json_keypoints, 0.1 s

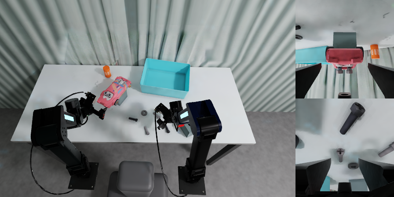R 329 -124 55, 37 40 -84, -74 68 0, 54. L 361 248 135, 74 -41 -53, 48 88 0, 96. Camera -142 -32 1003, 54 0 -84, 4 -100 2
{"right": {"points": [284.3, -171.2, 155.5, 355.9, -148.6, 54.9, 301.5, -98.4, 54.6]}, "left": {"points": [271.8, 297.4, 199.6, 388.5, 298.9, 135.4, 332.6, 197.7, 135.5]}}

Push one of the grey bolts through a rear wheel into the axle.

{"right": {"points": [304.5, -163.4, 143.9, 372.5, -137.4, 43.0, 323.9, -94.1, 42.5]}, "left": {"points": [278.5, 293.9, 194.3, 395.4, 295.7, 130.2, 339.1, 193.8, 130.3]}}
